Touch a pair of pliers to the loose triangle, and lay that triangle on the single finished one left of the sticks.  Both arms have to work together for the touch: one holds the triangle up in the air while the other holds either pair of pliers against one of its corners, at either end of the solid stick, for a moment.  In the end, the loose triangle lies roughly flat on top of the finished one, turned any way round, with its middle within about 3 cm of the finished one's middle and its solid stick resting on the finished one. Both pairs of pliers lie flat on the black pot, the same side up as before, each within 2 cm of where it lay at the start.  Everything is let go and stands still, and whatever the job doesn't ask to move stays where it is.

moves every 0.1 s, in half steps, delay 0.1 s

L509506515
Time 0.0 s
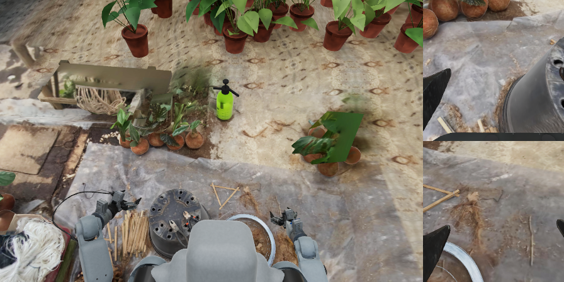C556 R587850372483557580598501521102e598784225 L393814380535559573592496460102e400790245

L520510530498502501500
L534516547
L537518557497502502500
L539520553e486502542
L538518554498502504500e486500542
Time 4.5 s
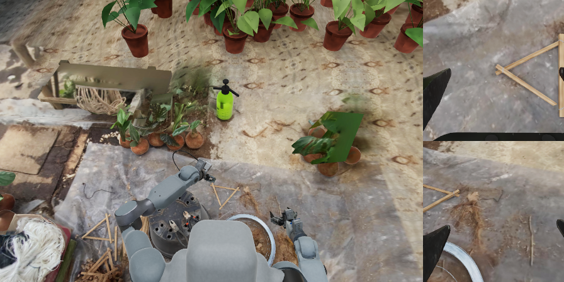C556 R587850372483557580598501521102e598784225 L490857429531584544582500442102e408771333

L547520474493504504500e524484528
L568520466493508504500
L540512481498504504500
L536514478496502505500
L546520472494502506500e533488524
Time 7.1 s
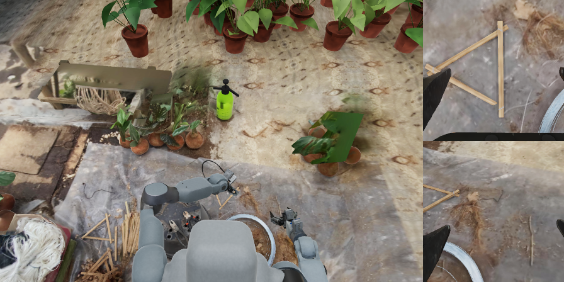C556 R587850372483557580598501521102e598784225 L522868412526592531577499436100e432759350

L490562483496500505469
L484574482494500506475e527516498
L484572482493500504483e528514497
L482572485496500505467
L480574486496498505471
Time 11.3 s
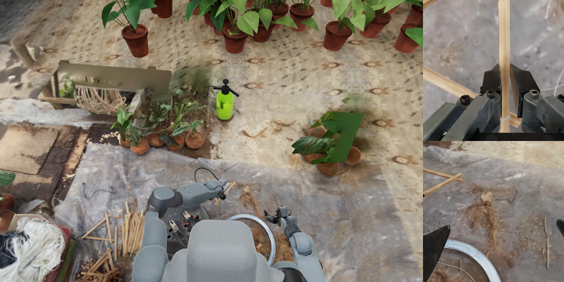C556 R576847373478560577597504524102e598786228 L509889408520595524578500437010e436764348

R430468512497492507500e524498528 L472434519
R429472510495492503500 L470434520
R450478510497494502500 L483454515e482452516
R448476511498494504500e519500528 L482454513e484446517
R438476510496494505500e525500537 L471446513
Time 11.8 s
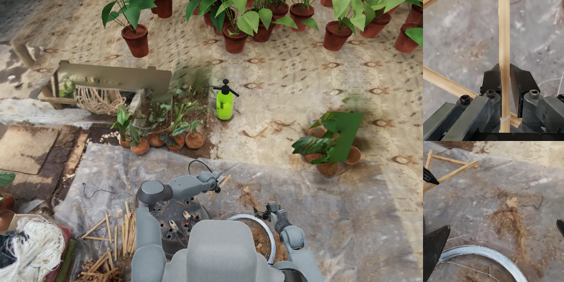C556 R561841376472562573595510529102e601787234 L502876412520595524578499437010e426753351

R426468510496490505500 L463436520
R449478508498494504500 L476456515
R452478510498494504500e526496538 L483458510e490446511
R437478508496494505500e554478561 L476448510e487434510
R429470510497492502500 L460432527
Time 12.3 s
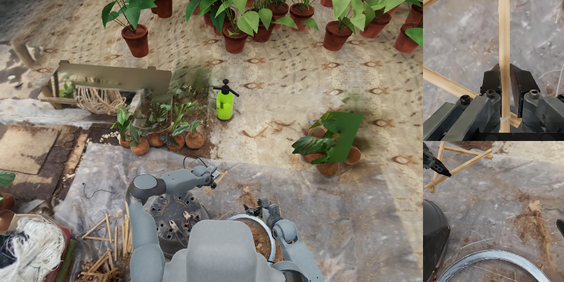C556 R547836377465564569593515533102e606787243 L495864415521595523578499437010e420742352

R449480505497492502500 L474454518
R449478505497492502500e535480558 L477460512
R443478507495494503500e541476576 L473450509500504500491e489438502
R429470506497490502500 L460436522e487424501
R451480504498492501500 L471454518
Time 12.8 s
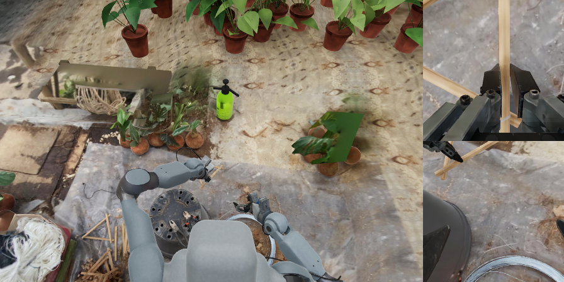C556 R532830379460566564591520537102e616783259 L487851419521595524577499436010e415729353

R450478502497494502500e517488558 L470460512502504499491
R441478499494494501500e518482576 L464454506501508497491e482444490
R431470502497490502500 L454440516502508496491e481430488
R452480501498492501500 L467456515502506499491
R451480497497494499500e502488557 L464464510503510498491
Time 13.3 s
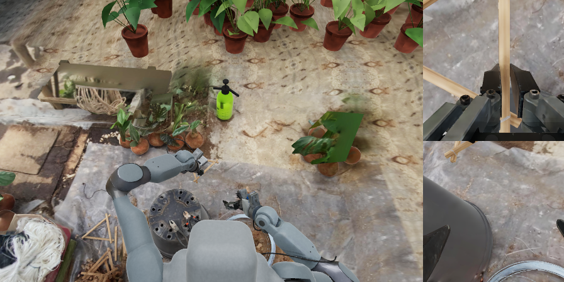C556 R518825379454567558588523542102e618781275 L478839423524594524574499432010e411715351

R439478493496492500500e501484574 L458458504504518495491
R429470492497488499500 L445448510503518493491e478446479
R455480495499492498500 L466464509502510496491e498452489
R451480488497492499500e491490555 L466472509503512498491
R442480482496492498500e489484570 L466472502504520495491
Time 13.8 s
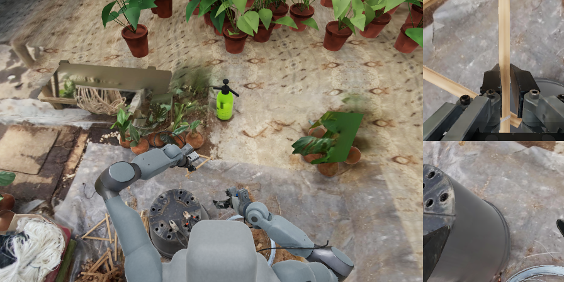C556 R506820377451569553585525546102e616780288 L469830424530593523565498424010e406707347

R430470482498490497500 L454468505506520494491
R451478485499492498500 L466476506504512495491
R454480479498492497500e486484553 L472482503504514495491
R451484466496490493500e480480566 L472482501503520493491
R437474461498486492500 L462480502503520493491
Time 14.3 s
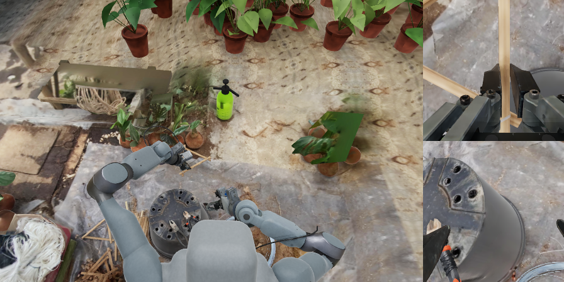C556 R494816373450573547583525550102e612778302 L462825423538590519551497414010e402703344

R457482472499492494500 L473486505504512495491
R463484466500492493500e479480550 L474488504504512495491
R463488450500490488500e475470562 L475488497503518493491
R454480439502486487500 L465488500505520492491
R468486459500490493500 L474494499504512495491
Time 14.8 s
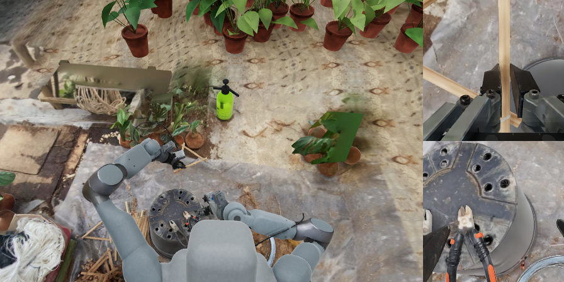C556 R483812363453578542581519556102e604775317 L455821423546588515536497407010e399704341

R477490462500492493500e480470547 L477496500503510498491
R487496459500494488500e478458556 L484496496502514496491
R483492457503490489500 L481496500502512496491
R485494464502492492500 L481498500502510496491
R488496470500496493500e480464540 L487498501502508496491e491514496
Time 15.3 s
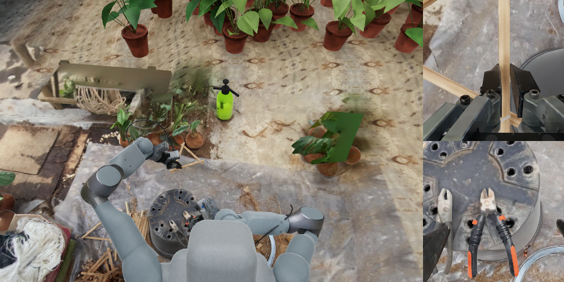C556 R477810351457582538578512562102e596769328 L450820422551585511523498403010e397706341

R491496482e490450541 L491498501
R497496490502496496500 L497496502502504499491
R498498485 L498496501
R496498482501496497500e490458530 L497496502501504497491
R497498483501496495500e486444539 L497496499
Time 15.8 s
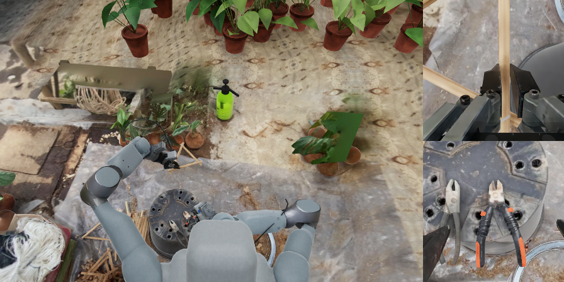C556 R475810346459583537577509563102e593763335 L447820422553584509519499402010e396707340

R497498488503496493500 L497498502502504499491
R496500486 L498496501502506499491
R497500490e493470519
R500500496e498468515
L504498502
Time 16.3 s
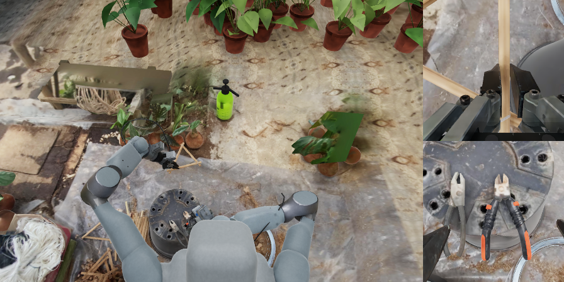C556 R475809344461584537576507565102e590755341 L446819421554584508516499401010e396708340

L504498502
hold
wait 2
R491512508498500497490
R483524518496502493490
R473540533493504488472e447464537
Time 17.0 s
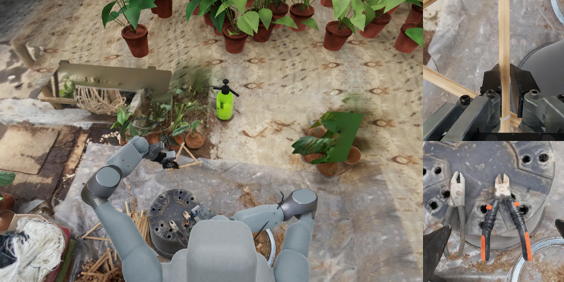C556 R474811344462585536576507565097e588753343 L447819422554584508515499401010e396708340

R468548540492504486478e437452543
R477536542497504488485
R479542539495504489475
R476546533493504488478e447478521
R481540530494504490485e454470521
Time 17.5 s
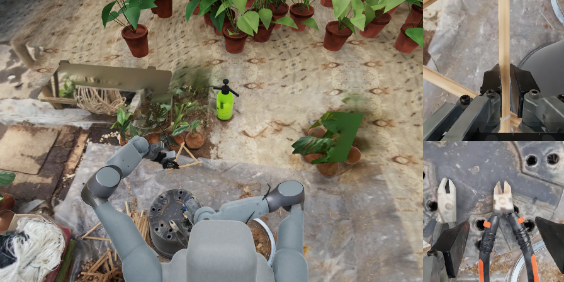C556 R467819351470590532577503563067e577748349 L447819422554584508515499401010e396708340

R491534524500502493500
R497536514
R496534505
R497526502497502499500e488494503
R497520499e489492505
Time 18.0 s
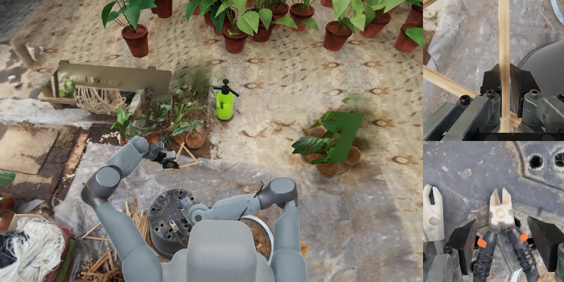C556 R464829355475592530579501562052e570746351 L447819422554584508515499401010e396708340

R500516504
R501516502
R500512500
R500514496
R499514498
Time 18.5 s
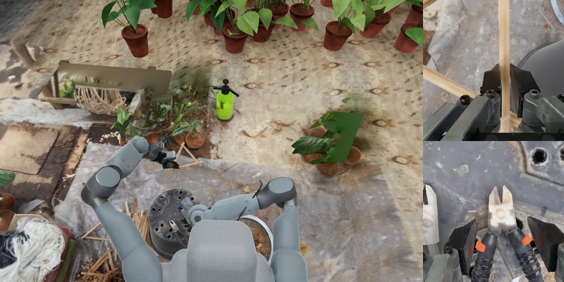C556 R464832355475592530579501562052e569745351 L447819422554584508515499401010e396708340

R501518497
R499512498
R499506498
hold
hold
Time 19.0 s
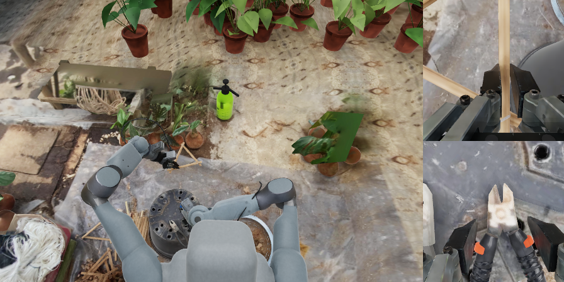C556 R464834355476592530579501561052e569746351 L447819422554584508515499401010e396708340

hold
R499502498500500500493
R499504498500500500493
R499504498500500500460
R500502500499500498460
R500500500500500500464
R499500498500500500470
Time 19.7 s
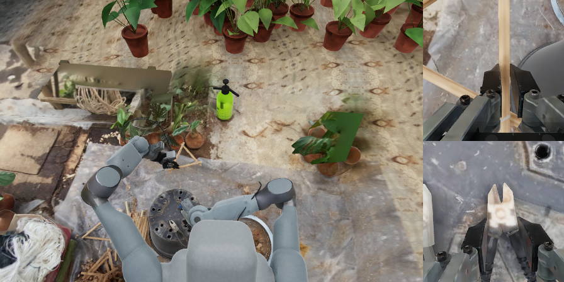C556 R464835355476592530579501561031e569746351 L447819422554584508515499401010e396708340

R500500500500500500470
R500500500500500500470
R500486500
R500472500
R503460505
R502456515
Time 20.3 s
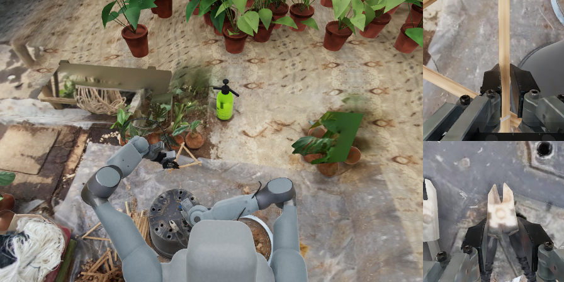C556 R464833354476593529579501562031e569745351 L447819422554584508515499401010e396708340

R511452526
R515448533
R522446548
R524446551503498501490e530440503
R526454562502494499490e533436501
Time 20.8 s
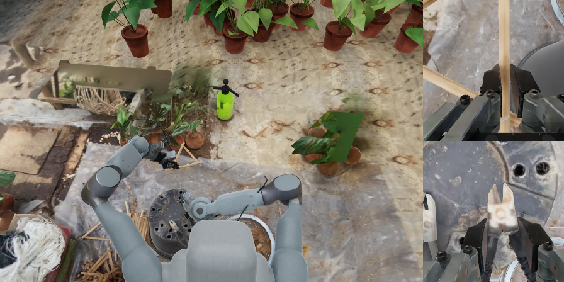C556 R468822360476593528578502562031e574738352 L447819422554584508515499401010e396708340

R529462571503492498490
R535474577502494499490
R532478579502492499490e531448493
R528482572502494499490e518440496
R533484574503492498490
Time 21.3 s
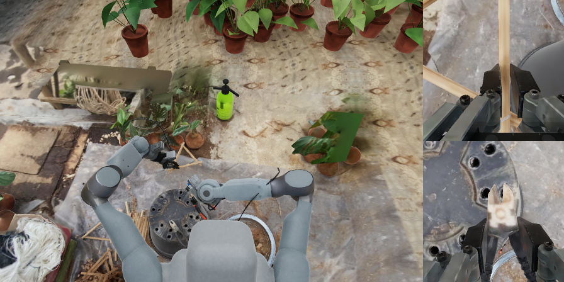C556 R474816375474593525573502569031e581725351 L447819422554584508515499401010e396708340

R534486575502490499490
R533486574502494499490e495406496
R536484579503492498490e481394495
R536484581502490496490
R529488562502496496490
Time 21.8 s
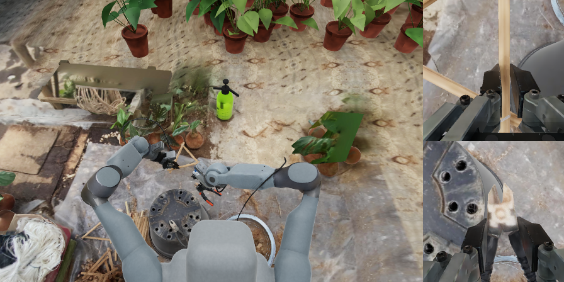C556 R480814388471593522566503575031e581709350 L447819422554584508515499401010e396708340

R519488554503498498490
R509492546e476462498
R514490557503498498490e469464500
R511488561503498498490
R506490541
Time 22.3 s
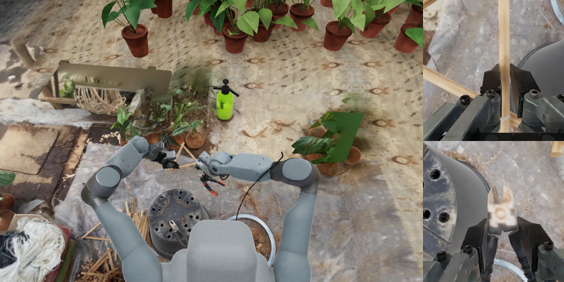C556 R484813400471594521562502578031e576699350 L447819422554584508515499401010e396708340

R502492534e471472499
R499496529e464468499
R504492537503498498490
R505490532
R501492525e477480497
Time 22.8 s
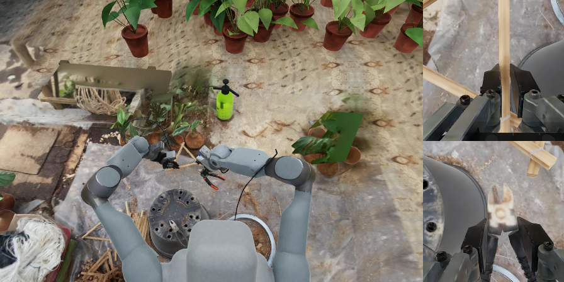C556 R484812408471594520561502579031e570696350 L447819422554584508515499401010e396708340

R498496520e470478497
R501494525
R502492527
R499492522
R498494515e483488499
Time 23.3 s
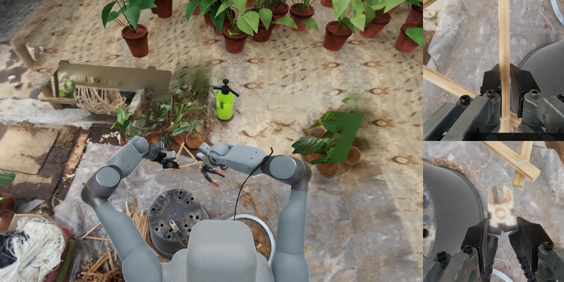C556 R484812413471594521561501579031e565694350 L447819422554584508515499401010e396708340

R499498510e486488497
R502494508
R501492509
R500492507
R500492507
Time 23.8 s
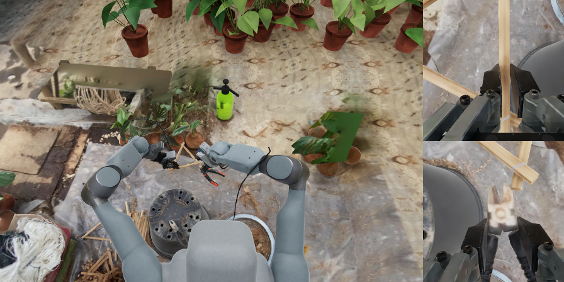C556 R484813413472594520561502579031e563693350 L447819422554584508515499401010e396708340

R500494504
R499496503
hold
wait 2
R501498506
R502498511
